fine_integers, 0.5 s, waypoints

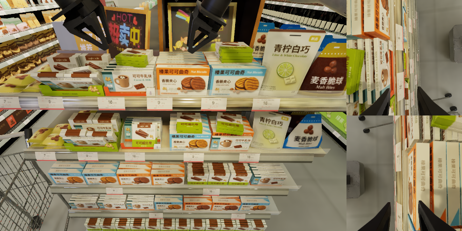R 633 10 164, 12 44 -89, 99 -2 12, 32. L 583 220 184, 17 -44 -88, -98 4 -21, 32. Base. Head 0 36. Camera 155 59 281, 81 0 -59, 0 -100 0
63346,985,16390,-20071,-20197,-5911,3249,58293,21958,18419,19533,-21242,6747,3235,0,0,0,0,6310

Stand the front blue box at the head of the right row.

60140,-1708,16080,-20251,-20458,-6203,3271,58372,22066,18378,19449,-21225,6688,3331,0,0,-8,0,6313
